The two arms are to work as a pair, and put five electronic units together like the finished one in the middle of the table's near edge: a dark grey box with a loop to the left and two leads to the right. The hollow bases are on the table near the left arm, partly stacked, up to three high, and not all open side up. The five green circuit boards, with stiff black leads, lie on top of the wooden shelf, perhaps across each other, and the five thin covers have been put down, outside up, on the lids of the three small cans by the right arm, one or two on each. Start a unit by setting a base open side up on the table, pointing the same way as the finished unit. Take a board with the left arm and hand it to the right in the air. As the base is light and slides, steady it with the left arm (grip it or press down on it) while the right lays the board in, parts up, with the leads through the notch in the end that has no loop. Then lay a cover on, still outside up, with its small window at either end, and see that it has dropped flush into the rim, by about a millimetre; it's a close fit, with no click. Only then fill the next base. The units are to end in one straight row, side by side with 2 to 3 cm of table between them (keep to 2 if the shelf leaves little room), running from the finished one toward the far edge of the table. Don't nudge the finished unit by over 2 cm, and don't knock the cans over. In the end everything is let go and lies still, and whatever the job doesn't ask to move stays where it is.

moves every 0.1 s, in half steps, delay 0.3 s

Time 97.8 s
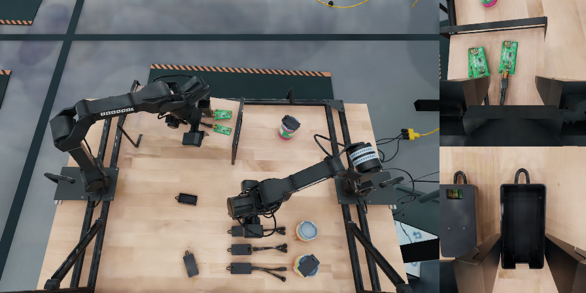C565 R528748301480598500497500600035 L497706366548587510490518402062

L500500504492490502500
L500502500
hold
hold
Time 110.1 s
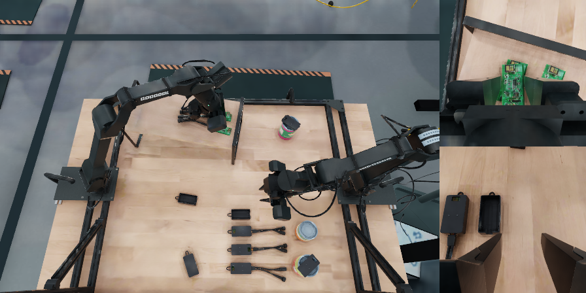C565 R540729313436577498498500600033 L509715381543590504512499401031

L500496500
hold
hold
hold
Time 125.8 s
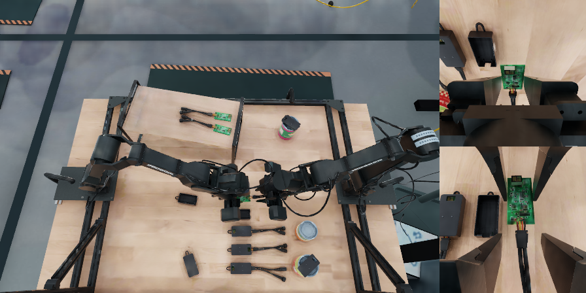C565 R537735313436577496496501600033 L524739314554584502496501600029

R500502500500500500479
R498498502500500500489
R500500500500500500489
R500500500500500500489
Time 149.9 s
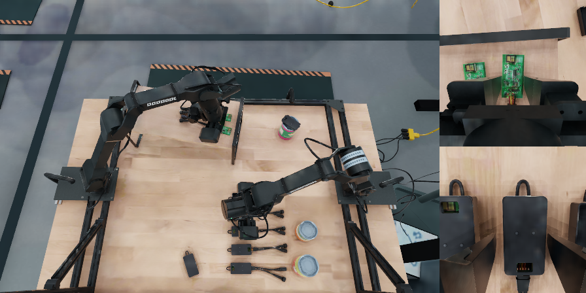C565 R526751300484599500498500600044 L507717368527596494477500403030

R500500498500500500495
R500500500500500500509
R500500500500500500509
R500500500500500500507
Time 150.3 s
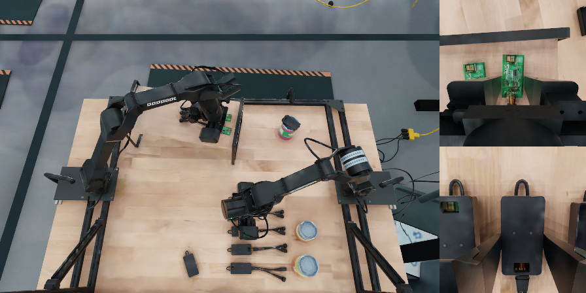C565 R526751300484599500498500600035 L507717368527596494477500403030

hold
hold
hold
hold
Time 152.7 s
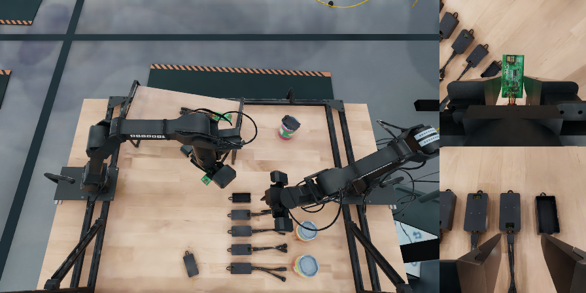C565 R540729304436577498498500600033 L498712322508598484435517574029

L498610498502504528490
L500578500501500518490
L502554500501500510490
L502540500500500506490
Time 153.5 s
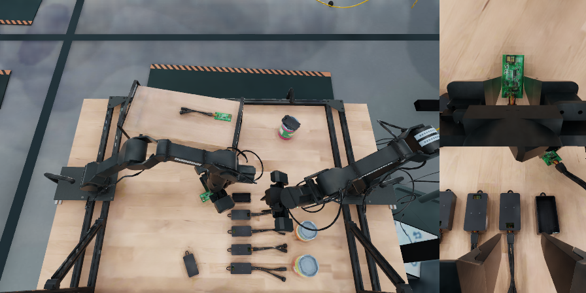C565 R541729304436577498498500600033 L496746317478597487451501587029

L500504500
L502500500500500500516
L502498498500500500516
L502498500500500500514
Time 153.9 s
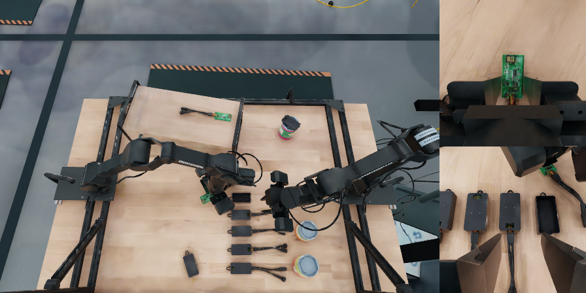C565 R541729304436577498498500600033 L496753317477597487451500587029

hold
hold
hold
hold
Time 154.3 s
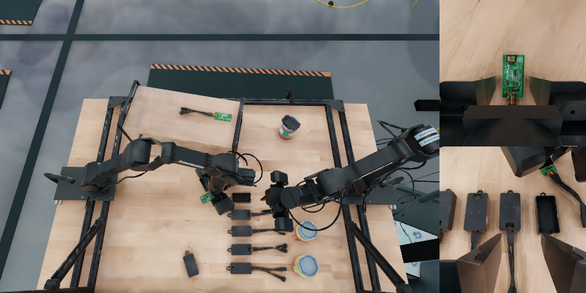C565 R541729304436577498498500600033 L496753317477596487451500587044

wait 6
L500498500
L500498500511500481500
L500500500522500461500
L500504498527500453500
L502504500524500455500
L500502500524500457500
L500500500524500459500
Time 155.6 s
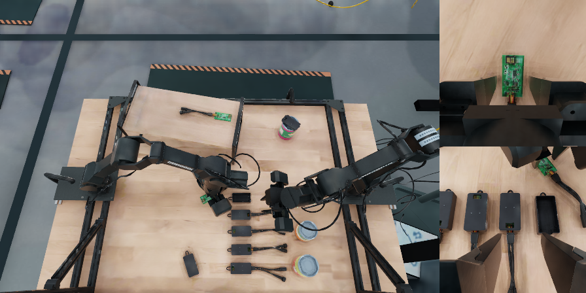C565 R541729304436577498498500600033 L496752317493600496451500587044

L502498498522500461500
L498498500522498461500
L498498500520500461500
L500498500520500461500
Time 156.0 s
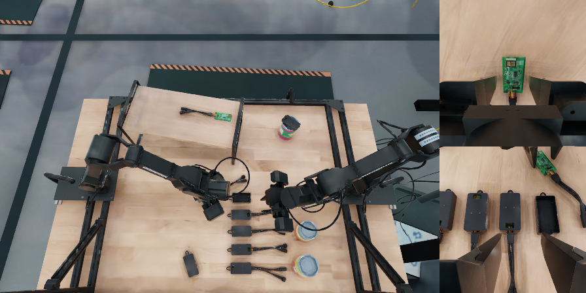C565 R541729304436577498498500600033 L496753317522597513451500587044

L498504500513500479500
L498510500504500494500
L500508500
L498510500
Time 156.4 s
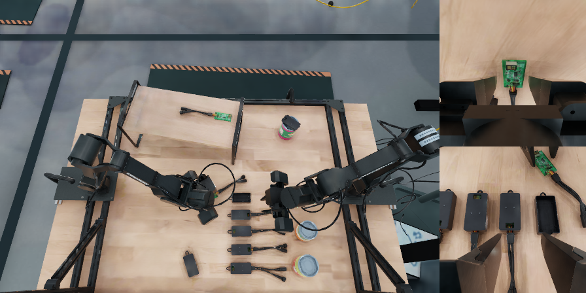C565 R541729304436577498498500600033 L496752317544586524451501587044

L498504500
L498504500
L498504500
L498504500
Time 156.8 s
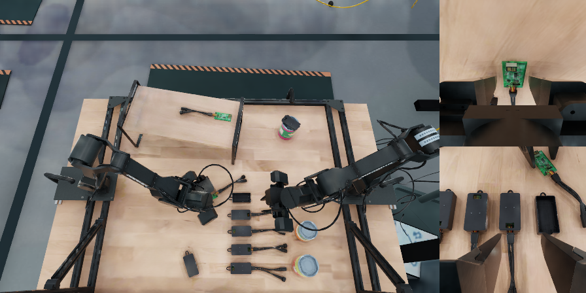C565 R541729304436577498498500600033 L497753317547584526451501587044

L498504500
L498504500
L496504498
L496504500
L496506500
L498504500
L498504500
L496506500
L496504500
L496502500
hold
L496502500500500500460
L498504500500500500460
L498504498500500502469
L498502498500500502472
L498502500500500502472
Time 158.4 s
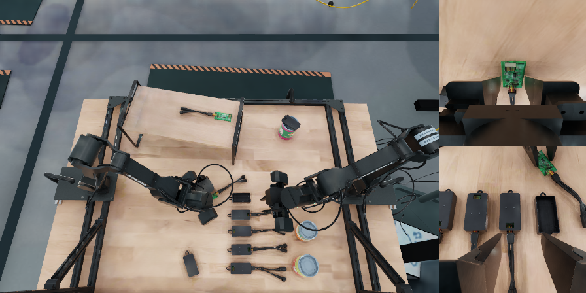C565 R541729304436577498498500600033 L496753318548584527451500587030

L498502500500500500472
L498504498
L498504498
L496504500
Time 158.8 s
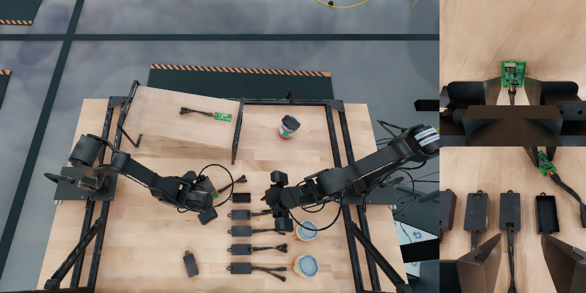C565 R541729304436577498498500600033 L497753318547584527450500587029

L496504500
L498504498
L496504500
hold
hold
L496504500
hold
L496504500
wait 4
L500474498500502502490
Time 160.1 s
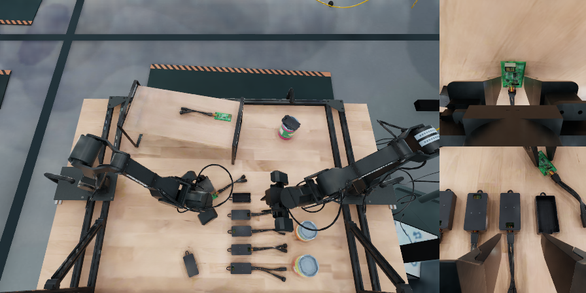C565 R541729304436577498498500600033 L497753318548584527450500587029

L500446496500504502490
L522428461500536498490
L542426428500568496490
L578444426500570498490
L605464444500556498490
L607482478500526498490
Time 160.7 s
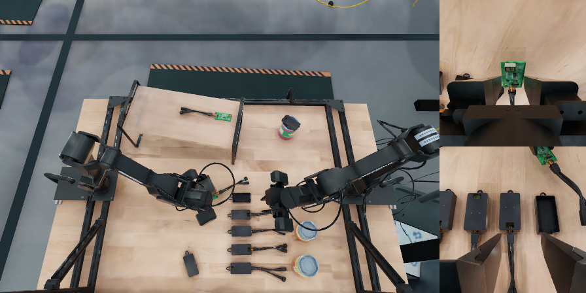C565 R541729304436577498498500600033 L498744313550585519464500593029

L597492493500510498490
L572496504
L552494501
L528496502
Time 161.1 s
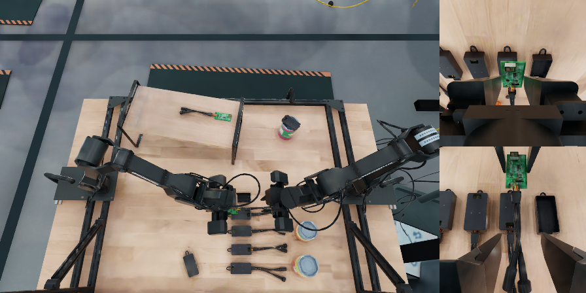C565 R541729304436577498498500600033 L514739303553585502497500600029

L512496501
L504494500
L502496500
L504492500
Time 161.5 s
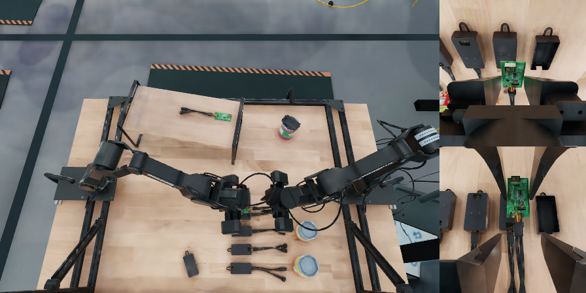C565 R541729304436577498498500600033 L525739304553585502496500600029

L502496502
L502496502
L504494500
L504492500
L504492500
L502494498
L504494500
L502494500
L502494498
L504496500
L504494500
L504494500
L504494500
L504494502
L502496502
L504494500
L502494500
L504494500
L502496500
L504494500
L504494500
R488516499 L504494500
R476532499500502502500 L504494500
R474540499 L504494500
R478542499498502502500 L502496500
R488536499 L504494502
R498532500 L504494500
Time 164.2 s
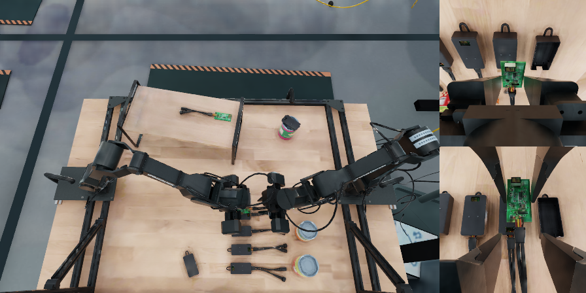C565 R538733303436577499498500600033 L525739304553585502496500600029

R502518500500500498467 L504494500
R502506500500500498467 L504494500
R502502500500500500479 L504494500
R500502500500500500489 L502496500
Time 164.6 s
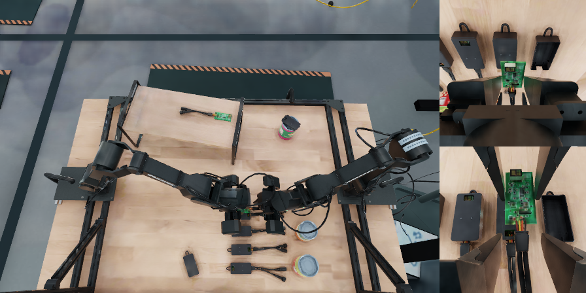C565 R535739304435576499499501600033 L525739304553585502496500600029

R500502500500500500489 L504496502
R500500500500500500489 L502496500
hold
L502496500
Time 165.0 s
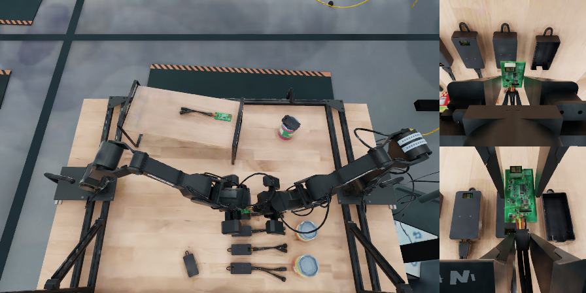C565 R536740304435576499499501600012 L525739304553585502496500600029

L504494500
L502496502
L502496502
hold
hold
L502496500
hold
hold
L502496500
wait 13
L502498500500500500521
L500500500500500500521
L500502500500500500518
L496506500
L498506502
L496506500
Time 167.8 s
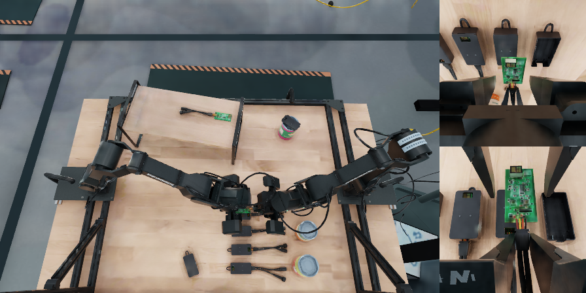C565 R536740304436576499499501600012 L526738304554584502496500600047

L496506502
L470504500
L444500499
L425516522501498490500
L420528544499498480500
L455544560499498474500
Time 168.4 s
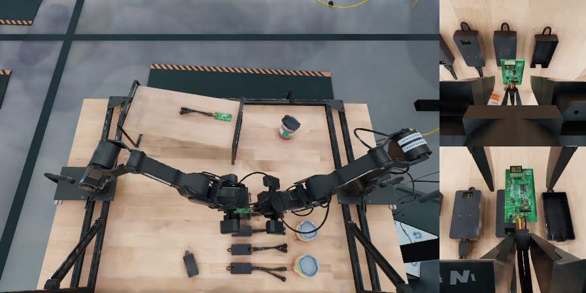C565 R536740304436576499499501600012 L524738304554584502496500600048

L491548562502500472500
L520548541501500482500
L531544520500500492500
L534536504
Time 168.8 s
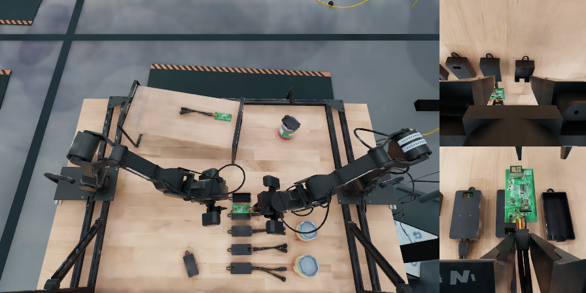C565 R536740304436576499499501600012 L511742311564577503495501600048

L528532504
L516518501500500502460
L504508500500502502460
L498504500502500502464
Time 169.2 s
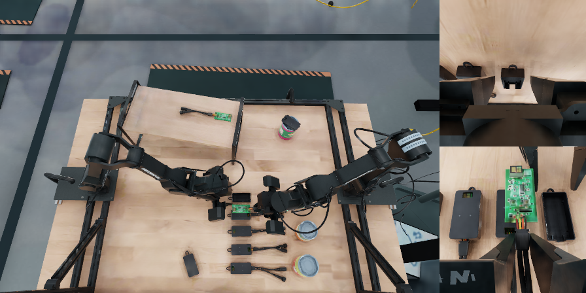C565 R536740304436576499499501600012 L518750317571570503495501600048

L496506502500500502466
L496506500500500502466
L496506500500500502466
L496506500
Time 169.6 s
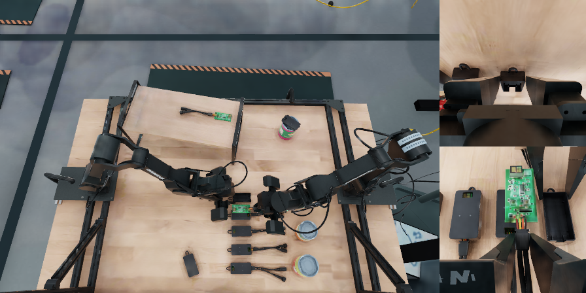C565 R536740304436576499499501600012 L519751317571570503495501600035

L496506502
L496504502
L496504502
L496506500
L496506500
L496506500
L496506502
L496504500
L498504502
L496506500
L498504500
L496506500
L496506500
L496504500
L496506502
L498504500
L496504500
L496506500
L496506500
L496506502
L498504500
L496506500
L498504500
L496506500
R501510522 L496504502
R504518544502498498490 L496506502
R505524558 L496506502
R505524556504498496490 L498504500
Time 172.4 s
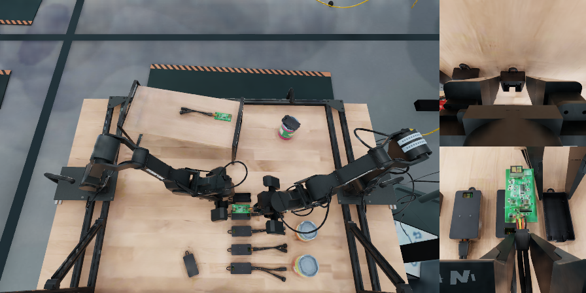C565 R536740304436576499500501600012 L519751317571571503495501600035

R504522538 L496506500
R503520520 L496504500
R502522508 L496506500
R500524502 L496506500
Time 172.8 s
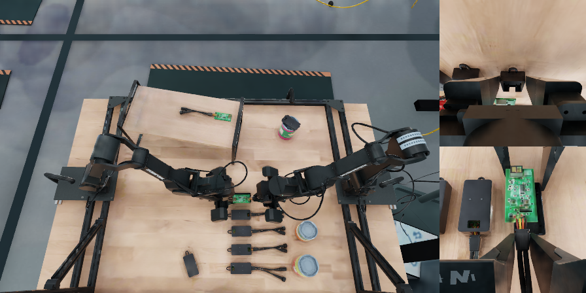C565 R537744314437578499499500600012 L519751317571571503495501600035

R500516500 L498504502
R500506498 L496506502
L496504500
L496506500
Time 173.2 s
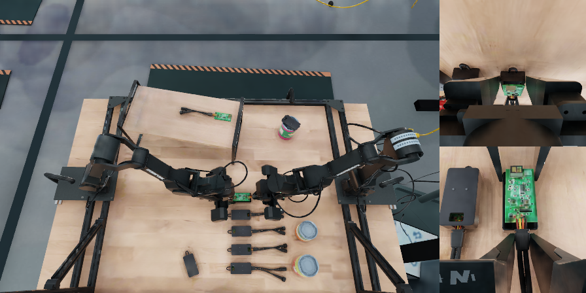C565 R537748316437578500499499600012 L519751317571571503495501600035

L496506500
L496506502
L496506500
L496506500
L496504502
L496506500
L496504500
L498504500
L496506502
L498504502
L496504500
L496506500
L496506502
L496506500
L498504500
L496504500
L498504502
L498504502
L498504500
L498504500
hold
R504502502 L498504502
R504504500
R502508502
R500508502
R502510500 L498504500
R502510500 L498504500
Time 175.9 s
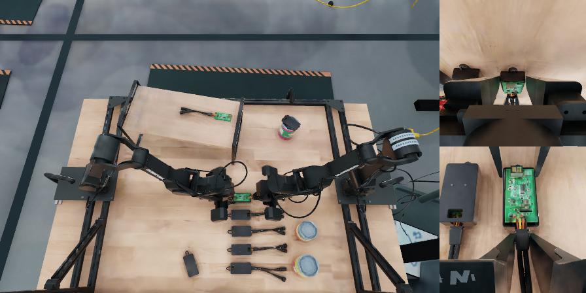C565 R537750316437578500499499600012 L519751317571571503495501600035

R500510500
R500508500
R500510500
R500510500
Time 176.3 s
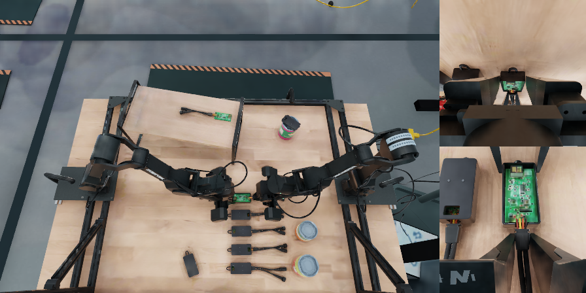C565 R537751316437578500499499600012 L519752317571571503495501600035

R500500500 L496502498
R500500500
hold
hold
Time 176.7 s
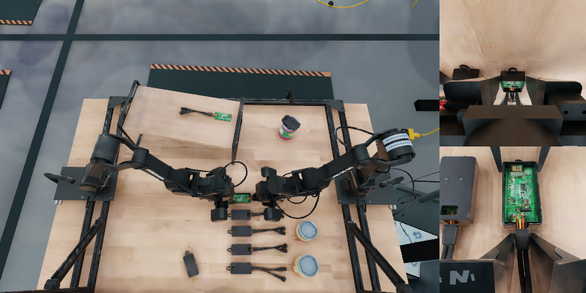C565 R537752316436577499499500600012 L519752317571571503496501600035

hold
hold
R500500500500500502517
R500500500500500502517
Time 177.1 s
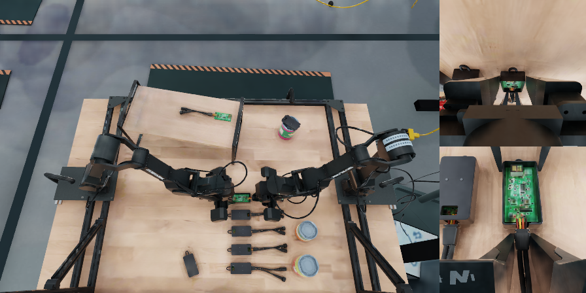C565 R537752316437578499498499600012 L519752317571571503496501600035

R502502500500500500514
hold
hold
hold
hold
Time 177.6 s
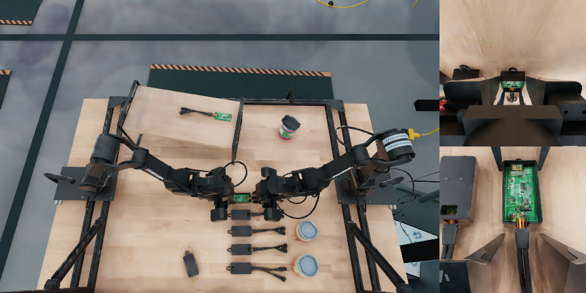C565 R537753316437577499498500600027 L519752317571571503495501600035

R508474500 L500502500500500500515
R514446503 L502500500500502500515
R534436540500514492518 L486476497498498500514
R548436577501526482518 L470448492494496502500
R559446603501534476511 L462450464467476512508
R560454611499538476500 L461466442441458523507
